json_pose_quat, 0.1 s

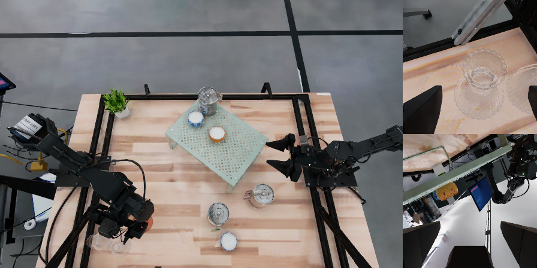R 9 -213 216, 18 98 -5, -88 18 44, 80. L -247 292 112, -66 24 -71, 35 94 0, 61. Camera -255 10 934, 42 1 -91, 0 -100 0
{"right": {"position": [0.009, -0.213, 0.216], "rotation": [0.417, -0.326, 0.646, 0.550], "gripper": 0.080}, "left": {"position": [-0.247, 0.292, 0.112], "rotation": [0.374, -0.163, -0.911, -0.065], "gripper": 0.061}}

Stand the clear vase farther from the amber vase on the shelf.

{"left": {"position": [-0.265, 0.299, 0.093], "rotation": [0.374, -0.160, -0.911, -0.066], "gripper": 0.060}}
